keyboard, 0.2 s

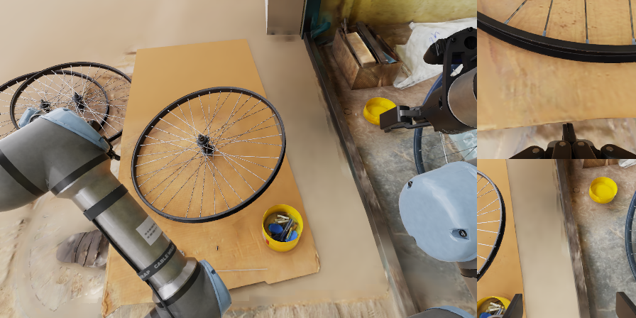R 304 425 357, 3 88 48, 100 -2 -4, 88. L -516 877 630, 57 82 6, 11 0 -99, 1. Camera 871, -4 82 57, 100 5 0

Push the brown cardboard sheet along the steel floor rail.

L> d4 r3 w2 x1
